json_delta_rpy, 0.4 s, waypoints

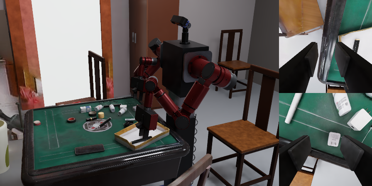R 254 -201 109, 16 10 -98, 33 -94 -5, 53. L 424 372 125, 13 2 -99, 17 -99 1, 30. Camera 899 1615 850, -32 -88 -34, -94 34 0

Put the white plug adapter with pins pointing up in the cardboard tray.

{"right": {"position": {"x": -6.9, "y": -28.7, "z": -32.5}, "rotation": {"roll": -3.4, "pitch": 1.8, "yaw": -9.1}, "grip": 0.67}, "left": {"position": {"x": 0.0, "y": 0.0, "z": -0.1}}}
